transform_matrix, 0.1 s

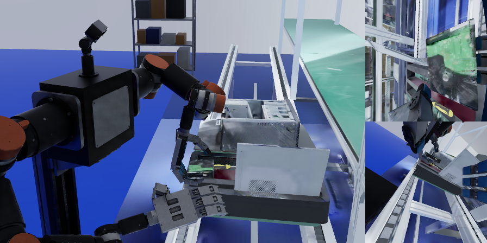R 483 -95 223, -32 72 -62, -95 -25 20, 122, tips -101 -39 148, -152 -184 137, -123 -202 134, -93 -218 133. L 435 231 217, 89 32 -32, -8 -57 -82, 54, tips -102 60 138, -108 129 141, -79 143 138, -51 155 134. Base. Head 26 43. Camera 963 -1177 935, -38 86 -34, 91 41 0
right matrix: 0.007 -0.948 -0.320 0.483 -0.652 -0.247 0.717 -0.095 -0.758 0.203 -0.619 0.223; gripper: 0.122; thumb: -0.101 -0.039 0.148; index: -0.152 -0.184 0.137; middle: -0.123 -0.202 0.134; ring: -0.093 -0.218 0.133
left matrix: 0.447 -0.084 0.891 0.435 -0.754 -0.571 0.324 0.231 0.481 -0.817 -0.319 0.217; gripper: 0.054; thumb: -0.102 0.060 0.138; index: -0.108 0.129 0.141; middle: -0.079 0.143 0.138; ring: -0.051 0.155 0.134
base: 0.000 0.000 0.000
head: 0.450 0.749

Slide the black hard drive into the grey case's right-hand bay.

right matrix: 0.007 -0.947 -0.321 0.483 -0.651 -0.248 0.717 -0.095 -0.759 0.204 -0.619 0.223; gripper: 0.125; thumb: -0.101 -0.040 0.148; index: -0.151 -0.184 0.137; middle: -0.122 -0.201 0.135
left matrix: 0.416 -0.091 0.905 0.438 -0.772 -0.562 0.298 0.239 0.482 -0.822 -0.304 0.221; thumb: -0.101 0.061 0.138; index: -0.107 0.128 0.140; middle: -0.079 0.142 0.138; ring: -0.051 0.156 0.134
head: 0.448 0.747
